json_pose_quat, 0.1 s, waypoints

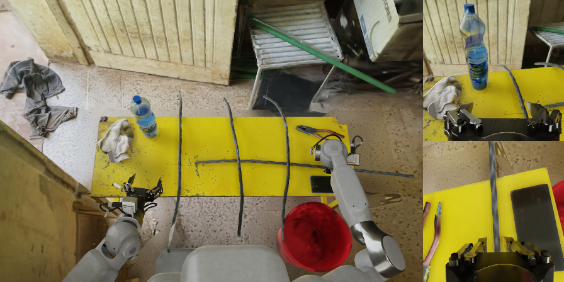R 514 -509 49, 17 -28 -94, -97 13 -22, 26. L 422 211 220, 81 -11 -57, -13 -99 0, 88. Camera 68 9 1407, 38 -2 -92, -1 -100 2
{"right": {"position": [0.514, -0.509, 0.049], "rotation": [0.027, 0.637, -0.752, 0.167], "gripper": 0.026}, "left": {"position": [0.422, 0.211, 0.220], "rotation": [0.030, 0.885, -0.057, 0.461], "gripper": 0.088}}

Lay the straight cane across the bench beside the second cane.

{"right": {"position": [0.521, -0.457, 0.048], "rotation": [0.020, 0.636, -0.751, 0.175]}}
